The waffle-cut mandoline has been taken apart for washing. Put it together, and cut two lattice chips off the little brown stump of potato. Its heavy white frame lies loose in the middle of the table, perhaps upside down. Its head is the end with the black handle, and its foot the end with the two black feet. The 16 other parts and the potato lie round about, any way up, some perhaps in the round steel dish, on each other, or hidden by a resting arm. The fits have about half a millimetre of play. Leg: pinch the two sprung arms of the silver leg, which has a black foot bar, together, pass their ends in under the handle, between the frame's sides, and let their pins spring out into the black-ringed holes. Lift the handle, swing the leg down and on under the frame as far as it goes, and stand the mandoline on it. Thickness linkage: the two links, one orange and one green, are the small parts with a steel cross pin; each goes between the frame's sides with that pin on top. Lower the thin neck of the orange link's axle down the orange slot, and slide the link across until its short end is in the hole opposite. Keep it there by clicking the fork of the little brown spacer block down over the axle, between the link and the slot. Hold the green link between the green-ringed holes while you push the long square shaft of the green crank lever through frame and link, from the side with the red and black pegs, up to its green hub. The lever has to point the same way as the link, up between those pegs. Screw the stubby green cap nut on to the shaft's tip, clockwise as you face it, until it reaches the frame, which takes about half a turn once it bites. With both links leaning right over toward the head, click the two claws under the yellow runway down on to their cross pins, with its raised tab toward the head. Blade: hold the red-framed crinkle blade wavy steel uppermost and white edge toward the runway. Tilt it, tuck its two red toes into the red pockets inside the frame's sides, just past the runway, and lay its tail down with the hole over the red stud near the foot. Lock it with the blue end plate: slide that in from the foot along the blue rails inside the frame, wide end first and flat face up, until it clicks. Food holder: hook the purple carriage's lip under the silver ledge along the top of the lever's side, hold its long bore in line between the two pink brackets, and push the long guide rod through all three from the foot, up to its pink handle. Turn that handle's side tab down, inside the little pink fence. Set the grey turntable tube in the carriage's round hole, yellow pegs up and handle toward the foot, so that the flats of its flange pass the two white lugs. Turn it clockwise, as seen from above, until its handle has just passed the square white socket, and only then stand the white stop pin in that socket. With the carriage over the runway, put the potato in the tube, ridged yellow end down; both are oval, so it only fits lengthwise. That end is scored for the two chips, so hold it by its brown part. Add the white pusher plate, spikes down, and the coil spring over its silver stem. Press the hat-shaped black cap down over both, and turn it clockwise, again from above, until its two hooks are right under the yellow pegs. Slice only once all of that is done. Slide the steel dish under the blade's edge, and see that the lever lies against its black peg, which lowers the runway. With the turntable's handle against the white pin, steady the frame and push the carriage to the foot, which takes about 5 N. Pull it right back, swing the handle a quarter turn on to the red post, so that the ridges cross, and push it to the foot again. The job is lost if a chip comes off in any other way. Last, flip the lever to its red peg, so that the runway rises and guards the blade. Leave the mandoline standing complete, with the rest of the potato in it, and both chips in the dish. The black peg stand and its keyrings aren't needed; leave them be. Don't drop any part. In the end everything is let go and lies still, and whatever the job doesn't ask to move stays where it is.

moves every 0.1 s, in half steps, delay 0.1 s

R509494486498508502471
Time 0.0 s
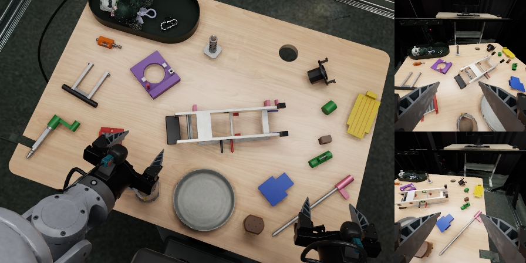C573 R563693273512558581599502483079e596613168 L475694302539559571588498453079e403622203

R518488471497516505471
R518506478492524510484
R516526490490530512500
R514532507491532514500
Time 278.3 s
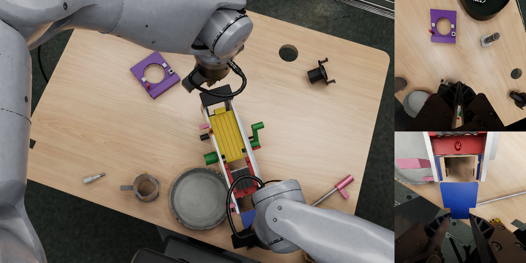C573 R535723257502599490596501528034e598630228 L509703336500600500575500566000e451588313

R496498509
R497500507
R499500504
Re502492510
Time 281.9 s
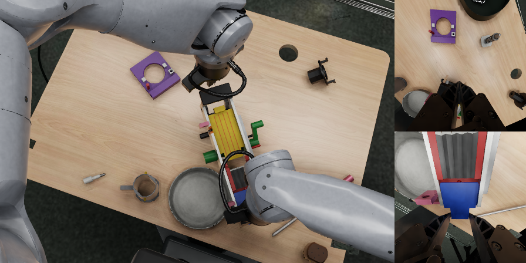C573 R531721267502599488596502527034e595626241 L509703336500600500575500566000e451588313

R499498506e502490510
R501498506
R499498504
R499498504
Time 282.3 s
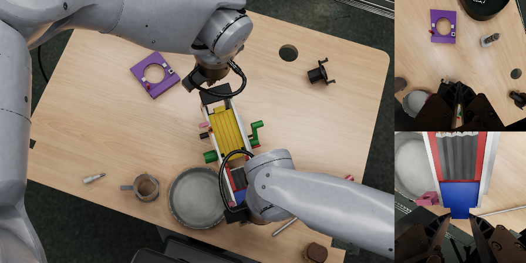C573 R531721268502599489596501527034e595625242 L509703336500600500575500566000e451588313

R499498504
R499498504
R499498504
R501498504
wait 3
R500498502
R499496504500498500490
R499498504
R497500505
R497502503
R498504502
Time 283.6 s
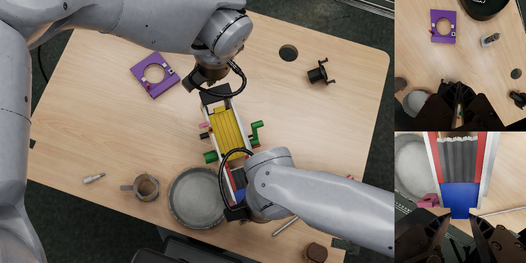C573 R531721268502599489596501528034e595625243 L509703336500600500575500566000e451588313

hold
R501502504e500490510
R503500503e501488512
R503498505
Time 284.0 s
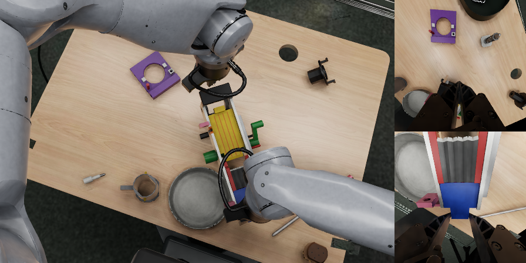C573 R531721268501599489596502528034e595624244 L509703336500600500575500566000e451588313

R503498503
R501496504
R499496504
R497498503
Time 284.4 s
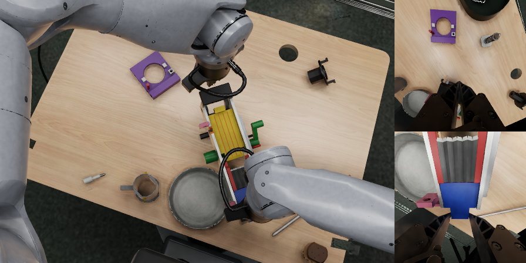C573 R531721268502599488596502528034e595623244 L509703336500600500575500566000e451588313

R497500505
R499500504
R499500504
R499500504e500494508
R499500504e500494508
R499500504
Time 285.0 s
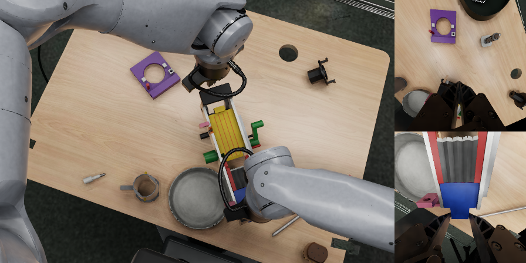C573 R531721268502599488596502528034e595623245 L509703336500600500575500566000e451588313

R499500504
R499500504
R499498504
R499498504
R499500504
R499500504
R499498504
R499498504
R501500504
R501500504500500500514
R499498504500500500507
R499498504
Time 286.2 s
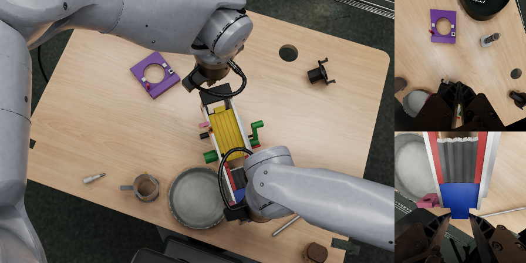C573 R531720269502599489596502528039e594623246 L509703336500600500575500566000e451588313

R501502496
R503504493
R503504493
R503504495
R503504495
R503504493
R501502494
R501502494
R501502494
R501502494
R501502494
R501502494
R501502496
R501502496
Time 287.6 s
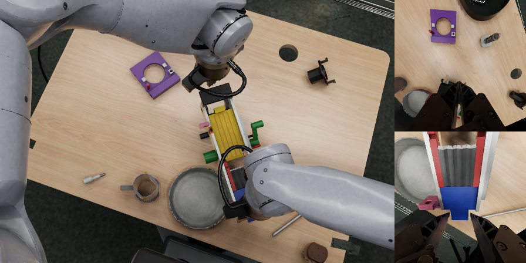C573 R531720269502599489596502528041e594622246 L509703336500600500575500566000e451588313

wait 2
R502484500 L500488500
R500466502 L500476500
R509448514502494502492 L500468502
R517440521504488501492 L501466504
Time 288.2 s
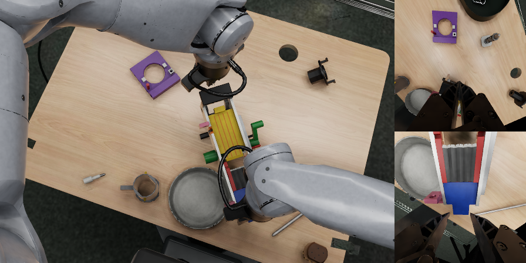C573 R531715268501599488595503530037e596620246 L509700335500600499576501565000e450586313

R530456522506478499500 L494456510502492498534
R535472521508468498500 L489444513502486498534
R538486516506464499500e517452511 L481460515503474495523
R538492514504464499500e514450515 L479482515504466491505
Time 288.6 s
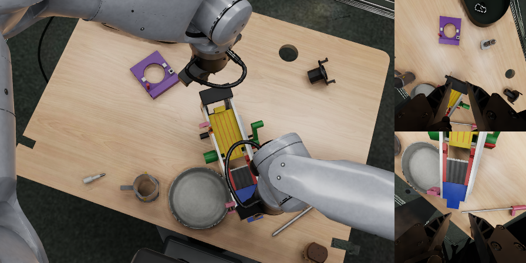C573 R536709271503600491588501547034e600614245 L507692336501600500570500571030e446582313

R543492519505464495500 L474502512504464491500
R538494516503466497500 L474508510503464493500
R536498513502466498500 L473512508501464494500
R539500512503466495500e502442526 L472514510502462491500
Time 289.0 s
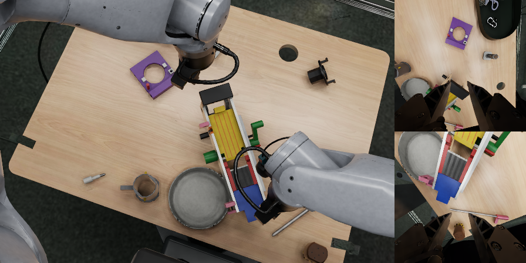C573 R543708274506600495572499569034e602607247 L502692337506600502549495587033e437584311

R543498519505464495500 L472518510502462491500
R541498519503464495500 L471520508503464493500
R540502514501466494500e487442532 L471520508503464493500
R540502516503466493500e479432542 L471520508502464491500
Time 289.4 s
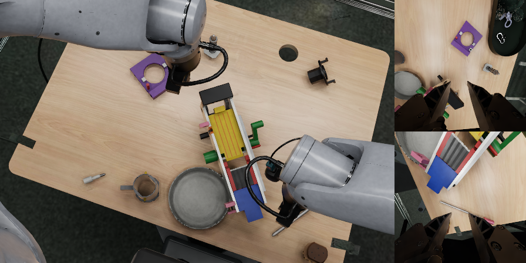C573 R551709276509600499552497586034e602597250 L496696339510599506524492597033e429589309

R542500521505462493500 L470522511502462491500
R542500521503464493500 L469524509501462494500
R541502518500466492500 L469526509501464494500
R541504518502464491500e465452535 L470526511503464493500
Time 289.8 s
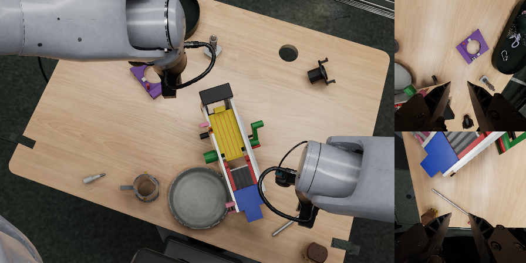C573 R558710278512599503527494596034e598587257 L491701340513599510496490599033e421595306

R540506516501464494500e463456535 L469526509503462493500e478518484
R543504517500462492500 L469528509503462493500e483514487
R543504519502464489500 L468530511503464495500
R540506516500464490500 L467534509501464496500
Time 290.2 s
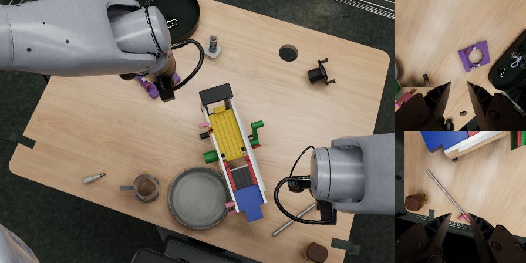C573 R567711281516598508497493600034e591579263 L485707342515598516466490593033e416601302

R538508516498464492500 L471538515503464493500
R540510516498464490500 L471542517503464493500
R540510516500468490500 L475556516501470496500
R536512513500470492500e486502511 L484566520502480498500
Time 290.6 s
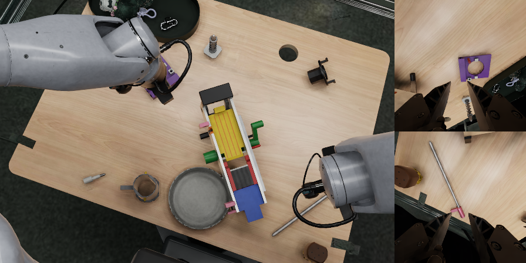C573 R574714284519598511471495596034e586577267 L480716345516597521443492582033e415606300

R527508510499478494500 L491554514500488500500
R528516508496476493500 L496524509500494502500
R534522513498470490500 L499502506
R526516508498480492500 L499498506
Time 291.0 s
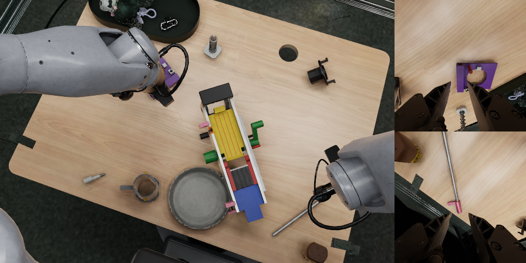C573 R579716286521597514455497589034e584578269 L480723346515597521439492579033e418611300

R516518507499490496500 L497498505
R514522509500492498500 L497498507
R513522505500494498500 L497498507
R511518504500496498500 L497498507
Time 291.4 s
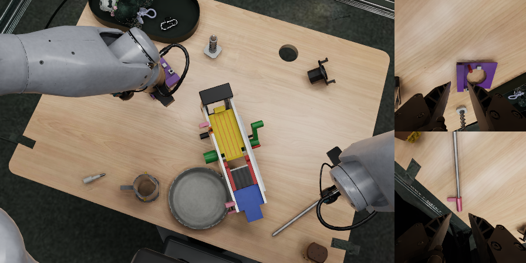C573 R583720287523596515448499585034e582581270 L480723346515597521439492579033e418611300

R507514505500496500500 L497498507
R507512505 L497498507
R507510505500496498500 L497498505
R507510503
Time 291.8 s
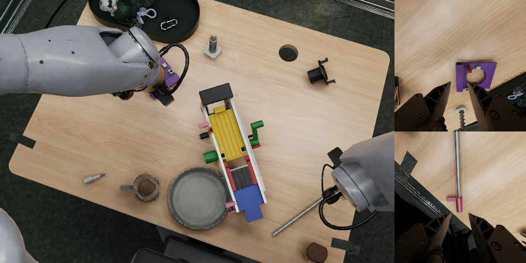C573 R584723288523596515446499584034e581584271 L479723346515597521439492579033e418611300

R505508503e505510497
R507508503500496500500
R503506503
R502504502
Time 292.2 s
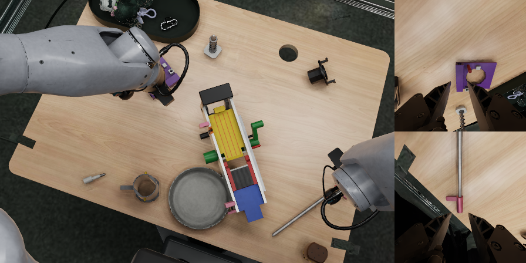C573 R585724288523596516444500583034e582586270 L479723346515597521439492579033e418611300

hold
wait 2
R505512503 L503512503
R509522502 L505524505502500498500
R506520499 L505522497
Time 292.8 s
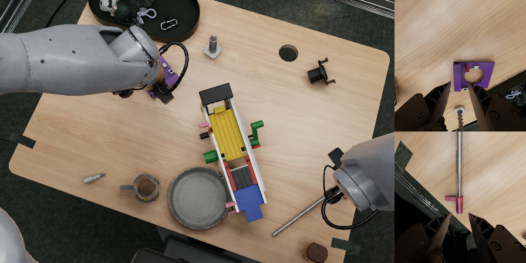C573 R586726289523596516444499583034e582587270 L479724348515596523439491579033e419611300

R504516499 L501522494
R503516503 L503520497
R503514503 L503520495
R500512502 L503518495
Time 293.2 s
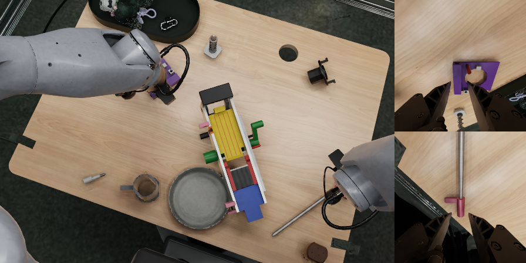C573 R587730289523596516444500583033e582590270 L480727348515596523439491579033e421613300

R498510502 L501514494
R499510504 L501514494
R499510504 L501516496
R499510504 L503516495
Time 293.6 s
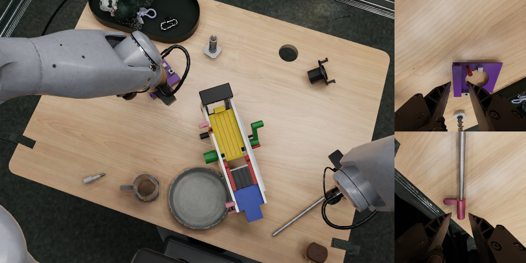C573 R588732289523596516444500583034e582592270 L480729349515596523439491579033e422614301

R497506503 L503512493
R497502503 L501508494
R497500503 L501506494
R497500503500500500467 L501504494498502500467
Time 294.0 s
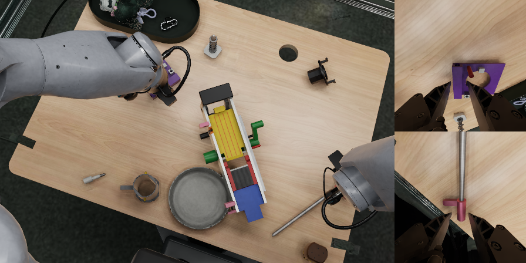C573 R588733289523596516444500583034e581593270 L481730349515596523439491579033e423615301

R497500503500500500467 L501504494498502500467
R497500503500500500482 L499504494498500500482
R497500503500500500485 L499504494498500500483
R497500503500500500485 L499504496498500500483
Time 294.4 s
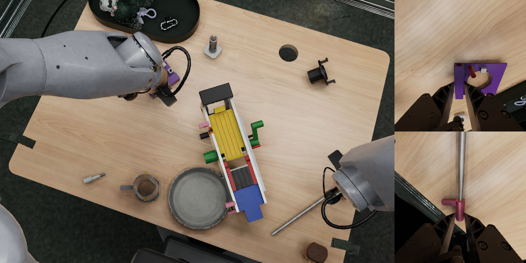C573 R588733290523596516444500583016e581594270 L481730349515596522439491579018e423615301

R498500500500500500485 L499504496498500500483
L501504494
L501504494
L501504494
L501504494
L501504494
L501504494
L501504494
L499504494
L499504494
L501504494
L501504494
L499504494
L499504494
L501504494
L501504494
R500486500 L499488494
R500470500 L499474494
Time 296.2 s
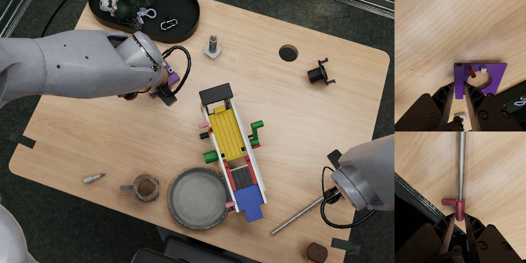C573 R587732289523596516444500583016e581592270 L481730348515596522439492579018e423614301

R500444500 L512448499502502498490
R499428496 L528430498
R482428467 L552416493503508495490
R469434443500504500490 L567410487505516493490
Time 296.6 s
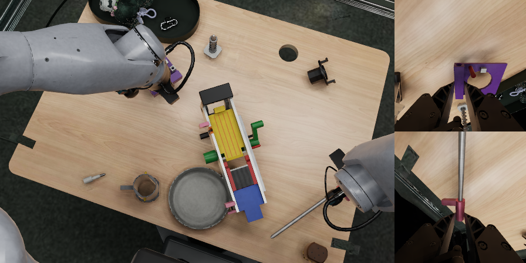C573 R585720286523596516444500583016e583583269 L485718346516596521441492581018e419610301

R466460438495512503490e526468478 L565420488506518492490
R474478457495520505490e532488477 L555436490505516493490
R475486462497524507490 L548444487505516495490
R487492478498514502490 L532462495503510497490
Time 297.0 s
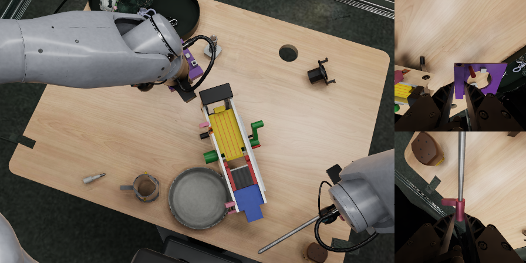C573 R579715275522597510453502588016e587577266 L496706343522595521450492586018e418605302

R488496482497512503490 L533462493503512495490
R485496477495518505490 L544454486503518495490
R481494471495522505490 L553446482505522493490e511466514
R490496484497514503490 L535464490505514495490e511470512
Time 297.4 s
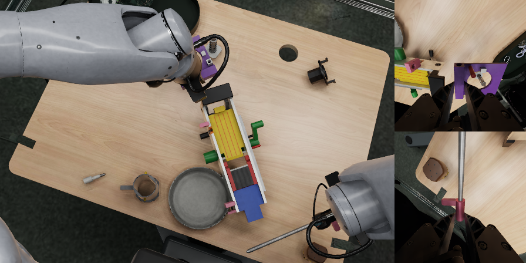C573 R575713269520598503466504594016e590577264 L505696339528594520461492592018e419602304

R490498484497514505490 L532468487503516497490
R486498474495522505490 L542460478503522495490
R484498473495524505490 L551454478505524495490
R483500471494526508490 L546458475505528495490
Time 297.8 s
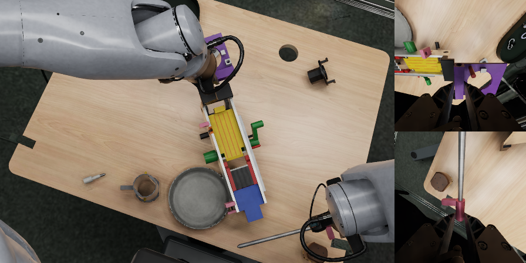C573 R573713265518598498476506597016e593578261 L511690336532593519472491596018e421597305

R482500467494528508490 L551456470505532495490
R487500476495520505490 L536466480503522497490e519466512
R484500475495522505490e526516472 L536468478503524497490e523462513
R480500467492532508490e533518464 L539466473506534499490
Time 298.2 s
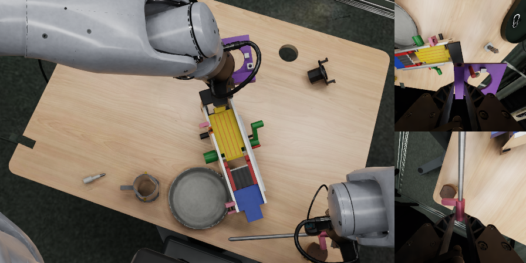C573 R570713258512599490495511599016e598580256 L520682330538591513493489599018e425591308

R476502458490536510490 L542464468506538499490
R479500462492534508490 L538468467506538499490
R480502464492534508490 L532476468506536501490
R478502464492534508490 L528480469504536501490
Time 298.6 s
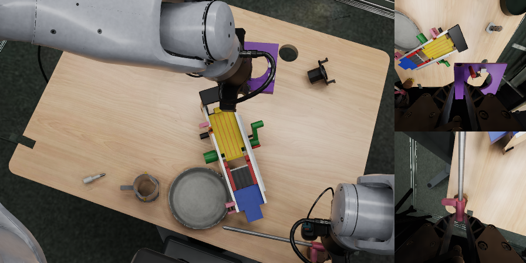C573 R565713250503598481517518597016e603583250 L527676324541591507517485598018e429585309

R480502464492536508490 L524484468505538503490
R478502464492536508490 L518488471507536505490
R480504464492536508490 L512494471505536505490
R479504462492534508490 L506500472506538507490
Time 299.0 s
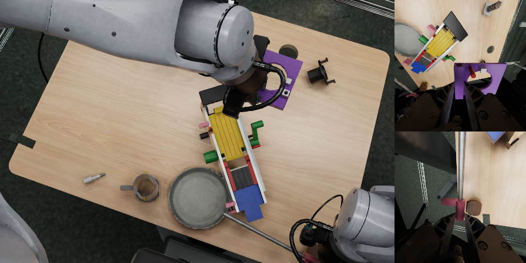C573 R560713243492597475539526588016e608587242 L532674317540592499543483589018e435580311

R479504462492534508490 L500504473506536509490
R477504462492536508490 L498508472506536509490
R477504462490536508490 L490514474507536511490
R477504462490534508490 L484518475505534513490
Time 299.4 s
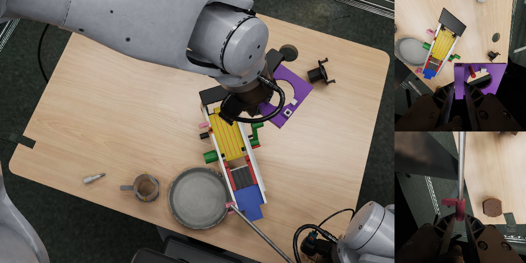C573 R555714235479594472558535573016e612591233 L531675311533594492566483573018e441576311

R477506462492534508490 L480524476505534515490
R475508461492536508490e512520442 L474530477507534515490
R472508455492536508490e510522443 L464538475508534517490
R469508452490536508490 L456546475506532517490
